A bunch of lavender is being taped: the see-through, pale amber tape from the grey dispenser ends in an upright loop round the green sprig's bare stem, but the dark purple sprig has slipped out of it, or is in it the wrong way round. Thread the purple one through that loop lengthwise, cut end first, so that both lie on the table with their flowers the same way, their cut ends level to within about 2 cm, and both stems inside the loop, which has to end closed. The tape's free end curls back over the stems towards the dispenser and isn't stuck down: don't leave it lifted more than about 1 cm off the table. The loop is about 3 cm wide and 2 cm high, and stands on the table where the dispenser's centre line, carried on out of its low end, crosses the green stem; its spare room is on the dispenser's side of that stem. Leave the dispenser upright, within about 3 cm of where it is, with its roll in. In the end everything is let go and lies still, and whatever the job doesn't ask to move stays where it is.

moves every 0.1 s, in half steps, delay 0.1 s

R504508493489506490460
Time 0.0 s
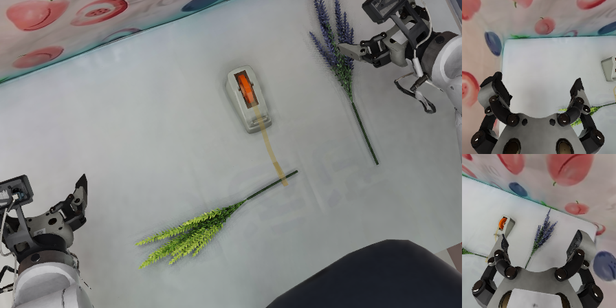C580 R555738347445556562574500567121e609734242 L427740277473558577594499534121e478732165

R506514483478512481460
R501512480479512479460
R502518479479512479460e521488535
R505530476477514480460e532484535
R510536476475512479475
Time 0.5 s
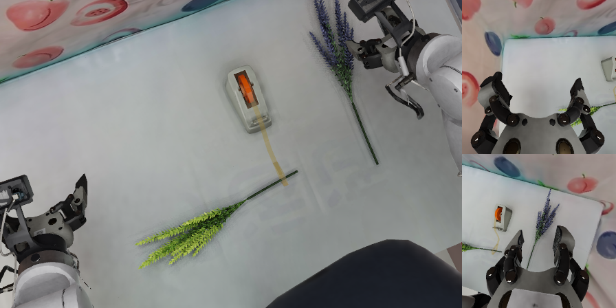C580 R557745341465578552583499556046e612732248 L427740277473558577594499534121e478732165

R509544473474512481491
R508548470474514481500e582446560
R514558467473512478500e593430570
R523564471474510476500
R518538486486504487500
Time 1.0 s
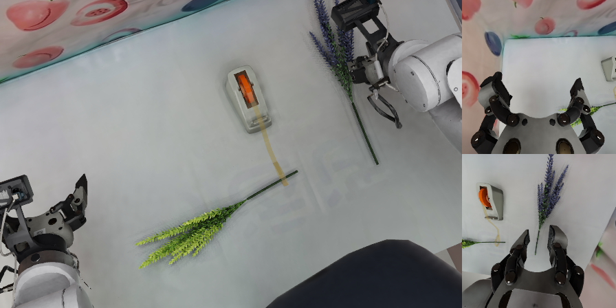C580 R558758333484593533589499545037e624722260 L427740277473558577594499534121e478732165

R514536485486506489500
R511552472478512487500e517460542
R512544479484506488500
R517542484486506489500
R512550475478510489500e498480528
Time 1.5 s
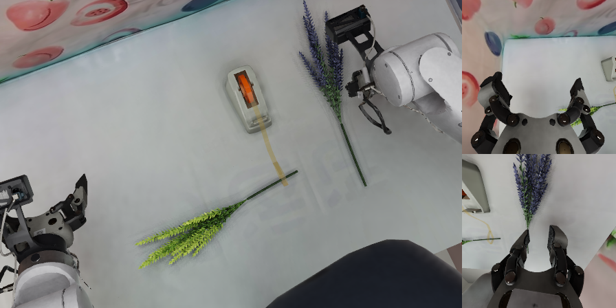C580 R561769327494598520592497539037e628715268 L427740277473558577594499534121e478732165

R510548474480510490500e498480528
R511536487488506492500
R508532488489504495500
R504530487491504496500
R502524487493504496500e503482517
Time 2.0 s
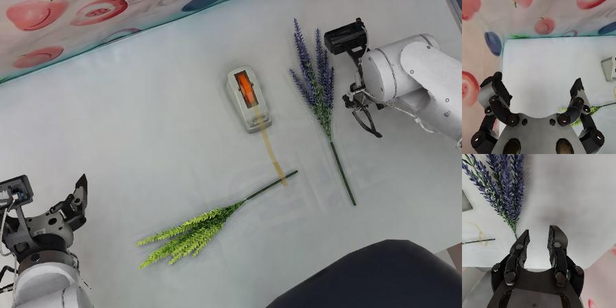C580 R563779322501600507594496534037e627713272 L427740277473558577594499534121e478732165

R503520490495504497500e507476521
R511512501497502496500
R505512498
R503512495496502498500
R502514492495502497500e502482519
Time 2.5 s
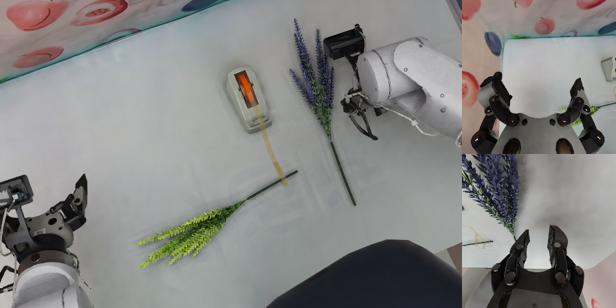C580 R563782320503600503595496532037e627711275 L427740277473558577594499534121e478732165

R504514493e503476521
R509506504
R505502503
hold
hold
